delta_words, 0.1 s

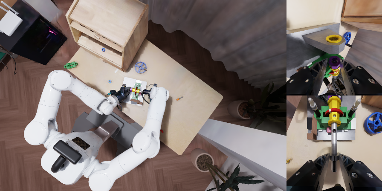R 59 1181 71, -17 98 4, 23 0 97, 26. L -103 1181 103, 60 62 50, 16 -71 69, 32. Camera 1280, 0 100 5, 100 0 0

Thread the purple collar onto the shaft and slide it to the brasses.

R left 11 up 1 away 4 tipaway 0 close 26 L right 0 close 2
